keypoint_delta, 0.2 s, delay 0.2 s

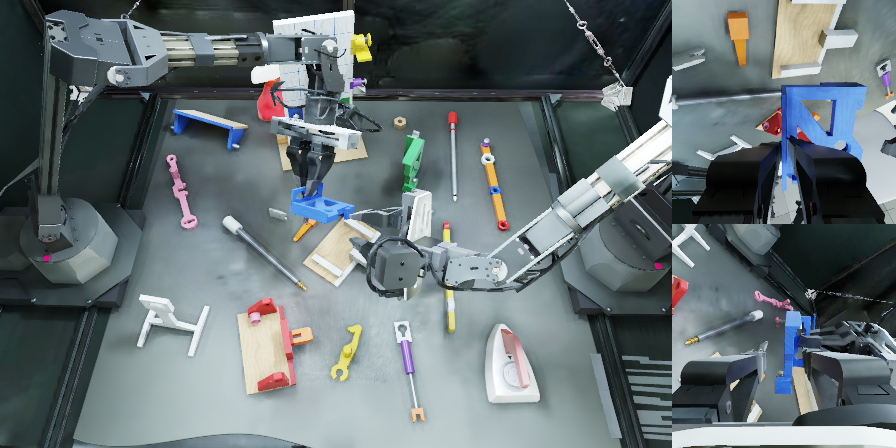R 25 639 399, -82 32 47, 6 -77 63, 29. L -56 666 493, -12 76 -65, 84 -28 -47, 3. Camera 810, -1 84 54, 100 1 0

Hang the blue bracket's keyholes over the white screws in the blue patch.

R501495503499490507501497502 L502495499497500503505498498
